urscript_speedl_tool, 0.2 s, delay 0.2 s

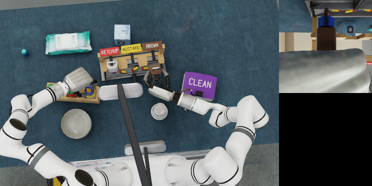R 69 1410 358, -12 45 89, -99 0 -14, 44, tips -19 92 124, -34 134 145, -32 81 87, -42 81 67, -56 83 54. L -215 1448 283, 29 91 -31, 75 -1 67, 35, tips -3 93 122, 13 128 146, 18 80 84, 35 78 77, 50 82 63. Camera 1569, 0 98 19, 100 0 0

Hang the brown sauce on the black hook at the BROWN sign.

speedl(in_tool([-0.011, 0.001, 0.039, 0.00, 0.00, 0.00]), a=5) # right
rq_move(255) # right
set_thumb([0.000, 0.000, 0.000]) # right
set_index([0.000, 0.000, 0.000]) # right
set_middle([0.000, 0.000, 0.000]) # right
set_ring([0.000, 0.000, 0.000]) # right
set_little([0.000, 0.000, 0.000]) # right
speedl(in_tool([-0.002, 0.000, 0.000, -0.14, 0.03, -0.28]), a=5) # left
rq_move(255) # left
set_thumb([0.000, 0.000, 0.000]) # left
set_index([0.000, 0.000, 0.000]) # left
set_middle([0.000, 0.000, 0.000]) # left
set_ring([0.000, 0.000, 0.000]) # left
set_little([0.000, 0.000, 0.000]) # left
